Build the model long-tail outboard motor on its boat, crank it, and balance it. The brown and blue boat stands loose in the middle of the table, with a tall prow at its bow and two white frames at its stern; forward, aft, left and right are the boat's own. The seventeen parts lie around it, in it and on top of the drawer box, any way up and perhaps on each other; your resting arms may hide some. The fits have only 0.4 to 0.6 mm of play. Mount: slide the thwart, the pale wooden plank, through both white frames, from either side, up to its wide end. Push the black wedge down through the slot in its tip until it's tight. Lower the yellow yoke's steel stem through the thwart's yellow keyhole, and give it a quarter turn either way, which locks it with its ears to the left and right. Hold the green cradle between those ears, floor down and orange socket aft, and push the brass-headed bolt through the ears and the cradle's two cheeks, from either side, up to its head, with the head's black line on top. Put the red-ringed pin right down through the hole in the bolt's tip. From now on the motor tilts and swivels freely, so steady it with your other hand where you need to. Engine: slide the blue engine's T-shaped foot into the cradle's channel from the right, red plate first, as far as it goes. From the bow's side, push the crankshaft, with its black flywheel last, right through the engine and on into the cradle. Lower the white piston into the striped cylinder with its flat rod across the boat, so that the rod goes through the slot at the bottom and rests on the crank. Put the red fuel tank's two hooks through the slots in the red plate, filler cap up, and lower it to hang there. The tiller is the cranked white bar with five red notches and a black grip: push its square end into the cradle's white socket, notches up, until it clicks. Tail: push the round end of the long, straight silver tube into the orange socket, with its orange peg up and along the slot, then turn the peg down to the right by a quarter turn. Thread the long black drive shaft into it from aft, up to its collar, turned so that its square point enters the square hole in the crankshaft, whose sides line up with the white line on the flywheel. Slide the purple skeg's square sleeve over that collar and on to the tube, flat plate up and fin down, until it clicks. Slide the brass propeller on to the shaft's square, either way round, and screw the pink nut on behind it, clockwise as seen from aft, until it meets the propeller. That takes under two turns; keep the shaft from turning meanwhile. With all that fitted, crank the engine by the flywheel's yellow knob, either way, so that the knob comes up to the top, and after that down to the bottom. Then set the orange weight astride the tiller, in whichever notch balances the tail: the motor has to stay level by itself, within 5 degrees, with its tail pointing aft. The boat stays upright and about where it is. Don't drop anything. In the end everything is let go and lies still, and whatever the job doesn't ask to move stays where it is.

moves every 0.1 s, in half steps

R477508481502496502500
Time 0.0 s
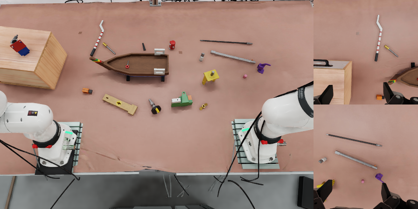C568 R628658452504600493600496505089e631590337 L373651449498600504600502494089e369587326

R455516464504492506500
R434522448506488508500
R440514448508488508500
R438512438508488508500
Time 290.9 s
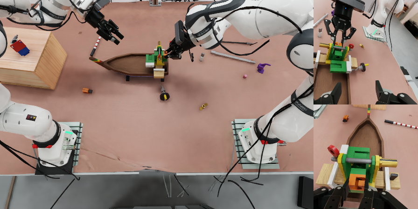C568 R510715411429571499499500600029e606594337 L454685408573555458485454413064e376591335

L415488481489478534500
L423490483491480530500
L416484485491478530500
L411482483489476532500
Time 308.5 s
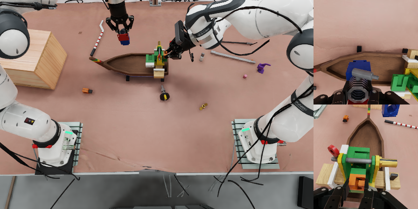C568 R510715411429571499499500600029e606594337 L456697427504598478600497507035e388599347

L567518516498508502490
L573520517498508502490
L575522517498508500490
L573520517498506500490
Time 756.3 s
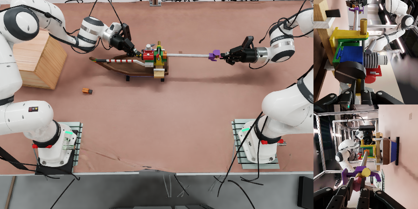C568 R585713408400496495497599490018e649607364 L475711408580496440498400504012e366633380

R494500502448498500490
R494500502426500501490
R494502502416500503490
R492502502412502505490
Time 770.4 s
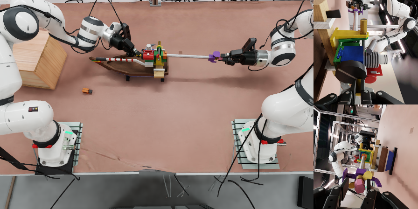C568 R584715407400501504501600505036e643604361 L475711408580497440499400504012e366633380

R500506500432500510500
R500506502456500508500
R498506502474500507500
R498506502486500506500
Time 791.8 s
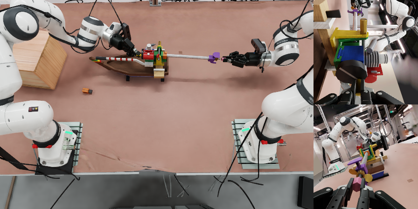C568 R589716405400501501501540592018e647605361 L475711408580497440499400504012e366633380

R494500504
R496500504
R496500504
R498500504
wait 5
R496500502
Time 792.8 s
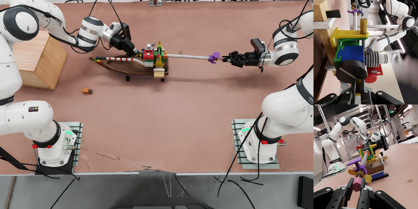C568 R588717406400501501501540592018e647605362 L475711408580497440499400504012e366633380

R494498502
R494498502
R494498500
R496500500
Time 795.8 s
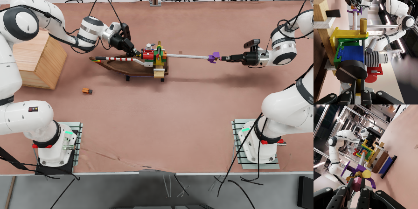C568 R586717406400500500500592539018e647606363 L475711408580496440498400504012e366633380

R496482504406496511490 L504502496
R496482506406496511490 L504502496
R496482506408496511490 L504502496
R496480506408496511490 L504502496
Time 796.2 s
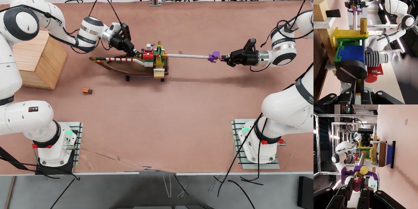C568 R587716407400499501499600491018e646606363 L475712408580496440498400503012e366633380

R496482506436496510490 L504500498
R496484506464496509490
R496484504484496509490 L502496500
R496482504492496510490 L502492504
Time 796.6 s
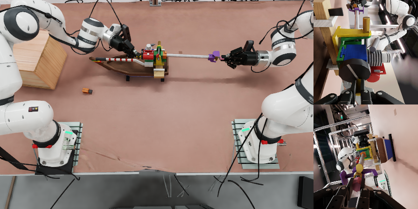C568 R587716407400498501498596471018e646607364 L475713407580496440498400504012e366633380

R496482504496498510490 L502492504
R496482504498498508490 L502490504
R496482502498496508490 L502492504
R496482502498496508490 L502492504
R496482502498496508490 L502492504
R496482502500496508490 L502492504
R496482502500496508490 L502492504
R494482502500496508490 L502492502
R494482502500496508490 L502492502
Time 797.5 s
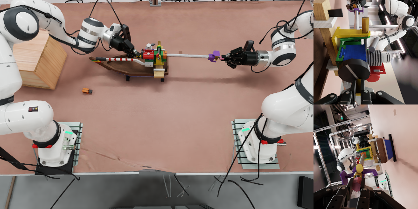C568 R587716407400498502498595470018e646607364 L475713408580496440498400504012e366633380

R494482500500496508490 L500492502
R494482500500496508490 L500494502
R494482500500496508490 L500494500
R494482500500496508490 L500496500
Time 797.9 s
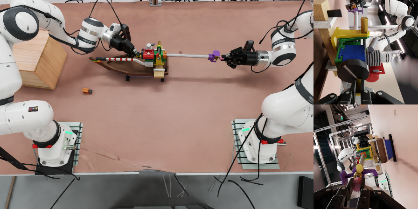C568 R587716407400498502498595470018e646607364 L475712408580496441498400504012e366633380

R494482500500496508490
R494482500500496508490
R494482500500496508490
R496484502500496508490
R498486502500496510490
R500488502502496510490
R500488502502496510490
R502490502502496510490
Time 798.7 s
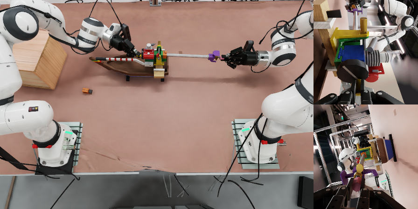C568 R587716408400498502497595470018e646607364 L475712408580496441497400504012e366633380

R502490502504496510490
R502488502504496510490
R502488502504496510490
R502488500504496508490
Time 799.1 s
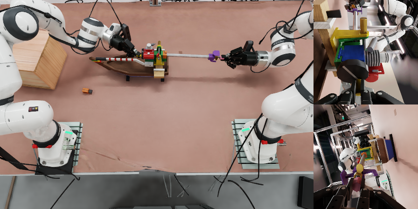C568 R587717408400496501496595469018e647608365 L476712408580496441497400504012e366633380

R502486500504496508490
R502486500504496508490
R502486500504496508490
R502486500504496508490
R502486500504496508490
R502486500504496508490
R502486500504496508490
R502486500504496508490
R502486500504496508490
R502486500504496508490
R504486498504496508490
R506486498504496508490
R506486498504496508490
R508486498504496508490
R510486498504496508490
R510486498504496508490
R512486498504496508490
R512486498504496508490
R512486498504496506490
R512486498504496506490
R512486498504496506490
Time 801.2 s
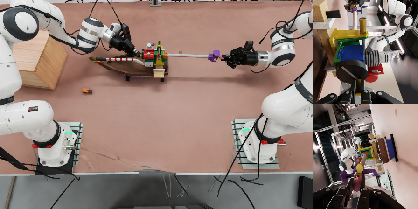C568 R587716408400495501495595469018e647609366 L476712408581495441497400504012e366633380

R512488496504496506490
R512496496 L496502498
R512500494 L496504498
R510502494 L494504498
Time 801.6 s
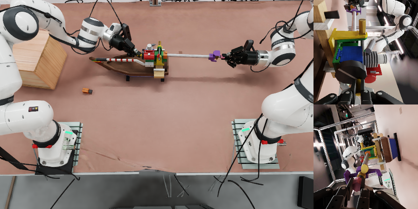C568 R587715408400492500493595471018e647610367 L476711408581495441497400504012e366633380

R510502496 L494504498
R508500498 L494504498
R506502498 L494506498
L494506498
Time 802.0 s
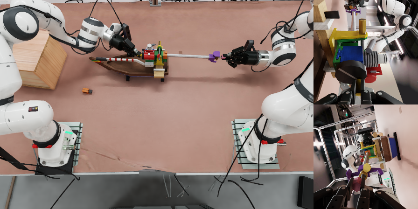C568 R588715408400492499493595471018e647610367 L476711408581495441497400504012e366633380

L494506498
L496506498
L496506498
L496506498
R504502500 L496506498
R506504500 L496504498
R506506500 L496504498
R506508502 L496504498
R502510502 L496504498
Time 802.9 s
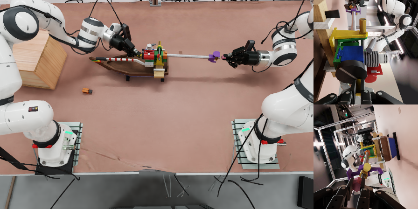C568 R589715408400493499493595471018e647610367 L476711408580495441497400504012e366633380

R502510502 L498504498
R500510502
R500510502
R500508504
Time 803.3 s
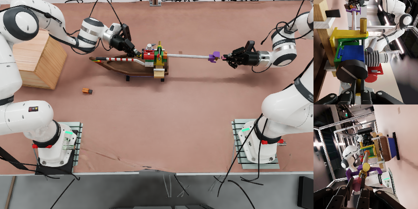C568 R589716408400492500493595470018e647610367 L476712408580495441497400504012e366633380

R500506504
R500506504
R500504504
R500504502
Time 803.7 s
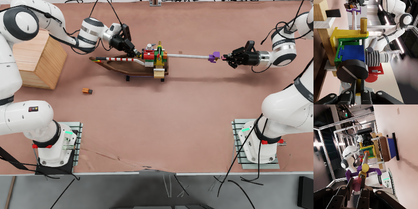C568 R589716408400493500493595471018e648611368 L476712408580495440497400504012e366633380

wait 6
R496500498
R496500498
R494500498
R494500498
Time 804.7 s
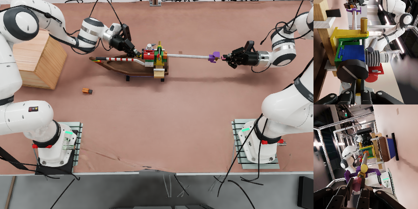C568 R589717408400493499493595471018e648611368 L476712408580496440497400504012e366633380

R494502498
R496502498
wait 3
R496500498
R494498500
R494498500
R494498500
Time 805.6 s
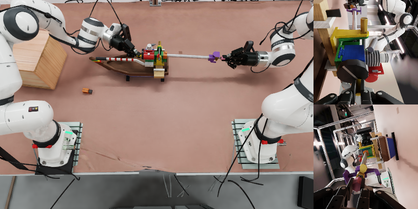C568 R588717408400493499493595471018e648611368 L476712408580496440497400504012e366633380

R494498500
R494498500
R492498500
R492498502
R492498502
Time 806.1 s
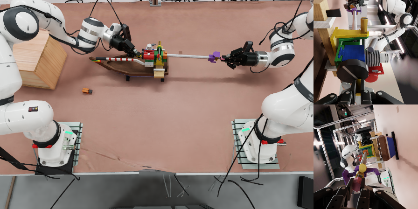C568 R587717407400493498493595471018e647611368 L476712408580496440498400504012e366633380

R492498504
R492496506
R492496506
R494496506
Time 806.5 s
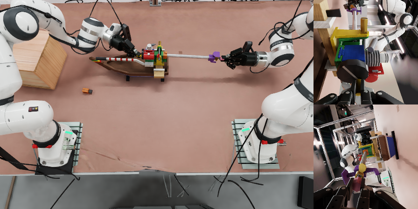C568 R587717407400493498493595471018e647611368 L476712408580496440498400504012e366633380

R494496506
R494496506
R496496508
R496496506
R496498502
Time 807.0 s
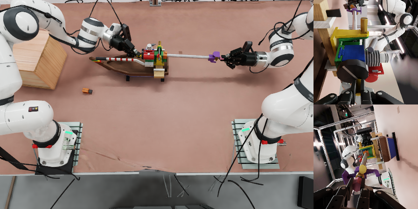C568 R586717408400492499493595470018e647611368 L476712408580496440498400504012e366633380

R496498502
hold
hold
hold
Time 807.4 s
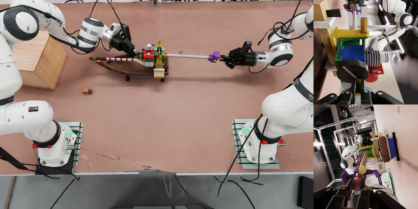C568 R586717408400492499493595470018e647611368 L476712408580496440498400504012e366633380

R504496500
R504496500
R504498500
R504498498
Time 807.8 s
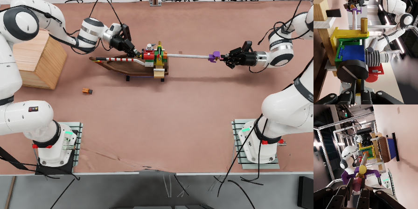C568 R586717408400493500493595471018e647611368 L476712408580496440498400504012e366633380

hold
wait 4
R498498500
R496498500
R496498500
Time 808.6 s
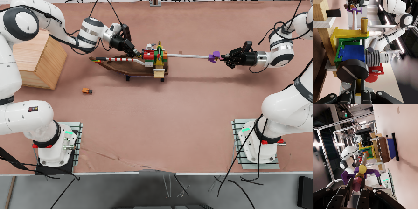C568 R586717408400493500493595471018e646611368 L476712408580496440498400504012e366633380

R494498500
R496498502
R496498502
R496498502
R494498504
R496498504
R496498504
R496498504
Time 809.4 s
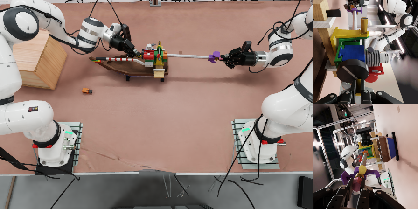C568 R585717408400493499494595471018e646611368 L476712408580496440498400504012e366633380

R496498504
R498498502
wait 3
R498498502
R496498502
R496500500
R496500500
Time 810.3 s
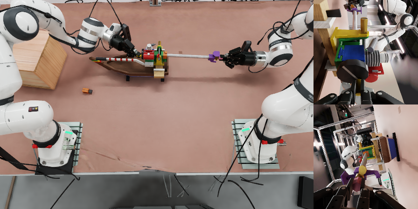C568 R585716408400493500493595471018e646610368 L475712408580496440497400504012e366633380

hold
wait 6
L500498500500500500516
L500498500500500500516
L502500500500500498516
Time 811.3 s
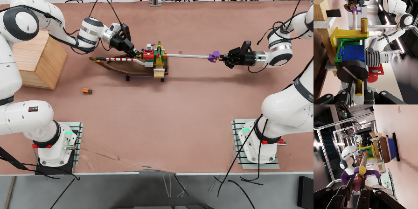C568 R584717408400493500493595471018e646610368 L475712408580496440498400504025e366633380

L502500500500500498506
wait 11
R502494500
R502492500
R504488500500500498490
R504484500
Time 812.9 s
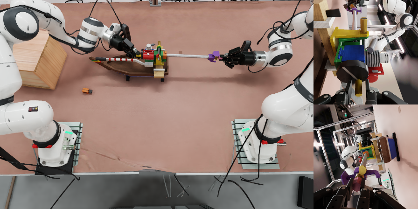C568 R584716408400493500494595470018e646610367 L475712408580495440497400504028e366633380

R506482500502500496490
R506482498
R506490498
R506496498
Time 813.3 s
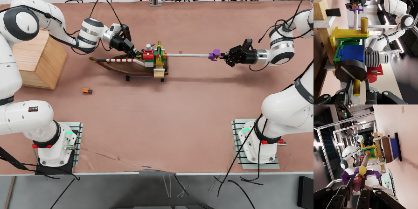C568 R584713408400494500494596471018e645608365 L476712407580495440497400504028e366634380

R504502498
R504506498
R504508498
R504508498
R504506498
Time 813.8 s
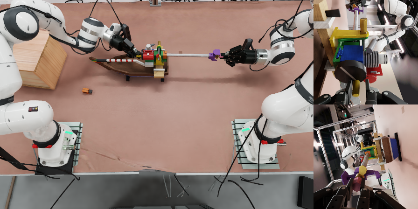C568 R585713408400494500494596471018e645607365 L476712408580495440497400504028e366634380

R504504498
R504504498
R504502498
R504502498
R502502498
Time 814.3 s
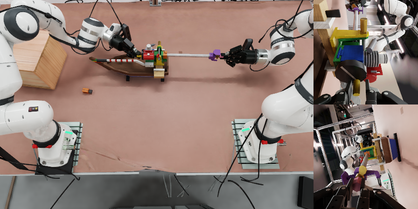C568 R585713408400495500495596471018e645607365 L476712408580495440497400504028e366634380

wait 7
L498500500
L498502498502502500500
L498504498
L498506496504504498500
L498506496504504498472
L498506496504504498472
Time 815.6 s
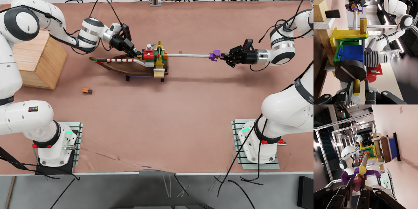C568 R585714408400495500495596471018e645607365 L476712408580495440496400503026e366634380

L498506496504504500475
L498506496502504500488
L500504496502502500488
L500502496502502500488
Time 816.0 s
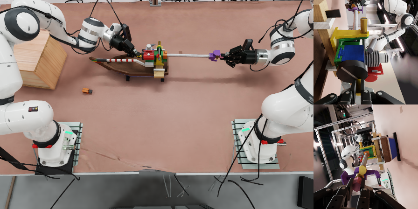C568 R585714408400495500495596471018e645607365 L475712408580495440496400502012e366635381

L500502496
L500502496
L500502496
L500502496
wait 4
R502500500472500501490
R500500500446500502490
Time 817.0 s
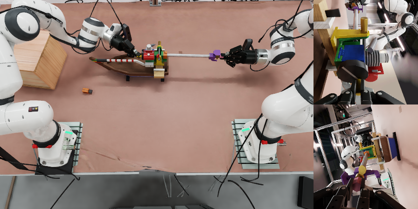C568 R585714408400495499496594466018e645607365 L475713408579496439496400502012e366635381

R500500500422500503490
R500500500412500505490
R500500500408502505490
R500502500406504505490
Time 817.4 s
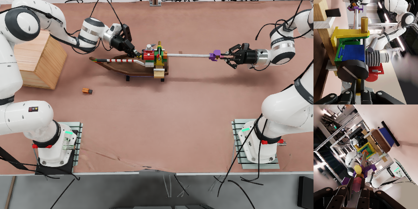C568 R585713408400495499497572430018e645607365 L476713407579496439496400502012e366635381

R498502502404506507490
R498502504404508507490
R498502506404510507490
R498502506404510505490
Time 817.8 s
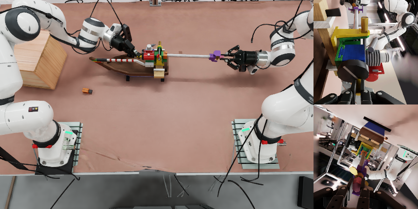C568 R585714407400494501497532405018e644607365 L476713407579496439496400502012e366635381

R498500506404510505490
R498500506404508505490
R498498506404508503490
R498496506404508503490
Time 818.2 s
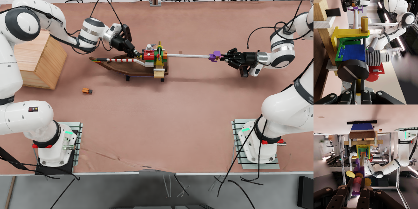C568 R585714407400494503498484401018e644607365 L476713407579496439496400502012e366635381

R498496506404510501490
R498496506404510501490
R498496504404510499490
R498496504404510499490
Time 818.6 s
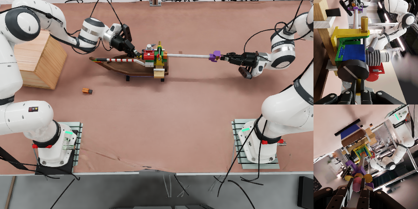C568 R585714407400495505499440420018e643606364 L476713407579496439496400502012e366635381

R498496504404508497490
R498496504404508497490
R498496506404508497490
R498496506406510499490
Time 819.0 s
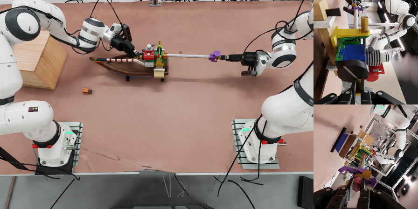C568 R585714407400499505499410457018e642604361 L476713407579496439496400502012e366635381

R498496504406510499490
R498498504406510499490
R498498504404510499490
R498498504404508497490
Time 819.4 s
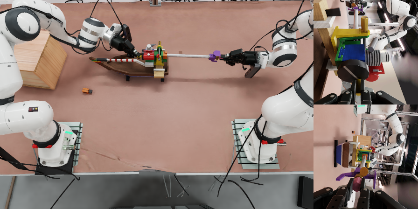C568 R584714407400501505499400503018e641602360 L475713407579496439496400502012e366635381

R498496504404508497490
R498496504404508499490
R498496502406506499490
R498498500406506499490
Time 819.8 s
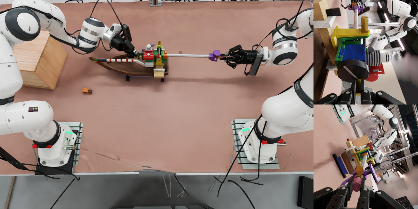C568 R584714408400503505500413549018e640601358 L475713407579496439496400502012e366635381

R498498498406504499490
R498498498406502499490
R498498498432502498490
R498498498460500497490
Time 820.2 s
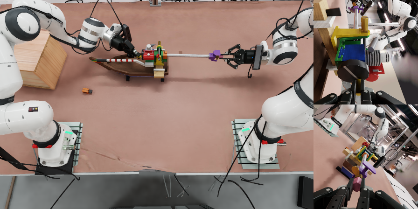C568 R584713408400504505501439580018e639601358 L475713407579496439496400502012e366635381

R498500498480500495490
R498500498490500496490
R498500500492500496490
R500500500494500496490
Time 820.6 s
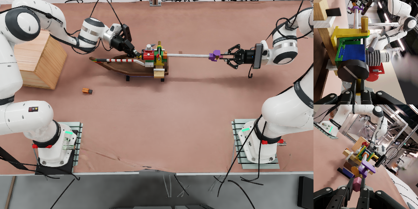C568 R584714408400504504501443582018e639601358 L475713407579496439496400502012e366635381

R500498498496500496490
R498498498
hold
hold
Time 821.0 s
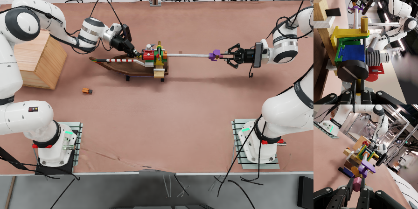C568 R584713408400506504500444583018e639600357 L475713407579496439496400502012e366635381

R500500496
R500500496
hold
hold
